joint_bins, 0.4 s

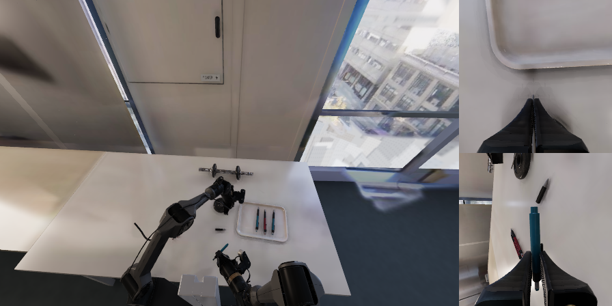R joints 98 100 -25 74 -54 63, 133 8 81, 71 51 -48, -32 -37 -87, 9. L joints -38 136 -111 -11 57 68, 404 -33 31, 9 -20 -98, -98 14 -12, 1. Camera -100 -42 952, 71 4 -71, 6 -100 1

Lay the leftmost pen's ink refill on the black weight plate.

128 128 128 128 128 128 0 128 130 131 127 124 129 0
